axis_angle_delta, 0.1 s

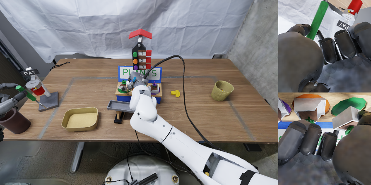R 562 103 116, 26 35 -90, -89 44 -9, 49, tips -75 -136 221, -75 -199 222, -31 -144 124, -10 -148 122, 4 -150 110. L 358 449 281, 84 -38 -39, 43 90 4, 13, tips -47 149 222, -46 172 223, -23 143 133, -4 147 129, 10 155 118. Camera 42 15 612, 69 3 -73, 3 -100 -1

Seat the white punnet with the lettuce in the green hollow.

right position: 0.5 0.3 -0.7; rotation: 0.02 0.35 -0.94 1.6; gripper: 3.2; thumb: 0.0 0.1 0.0; index: 0.0 0.0 0.0; middle: 0.0 0.0 0.0
left position: -0.3 2.8 0.0; rotation: -0.10 -0.10 0.99 4.3; gripper: 0.0; thumb: -0.1 -0.1 0.0; index: 0.0 0.0 0.0; little: 0.0 0.0 0.0
